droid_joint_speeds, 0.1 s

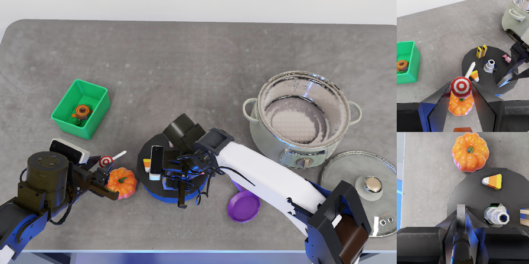R joints 46 106 85 -47 -16 -40, 269 38 105, 2 43 -90, 100 -3 1, 10. L joints -25 50 44 -30 1 2, 271 175 203, 70 -36 -62, -45 -89 0, 29. Camera -39 -15 904, 48 -2 -88, -1 -100 1

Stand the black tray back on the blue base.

[0.00, 0.03, -0.09, 0.11, 0.00, 0.00, 1.00, 0.00, 0.00, 0.00, 0.00, 0.00, 0.00, 1.00]
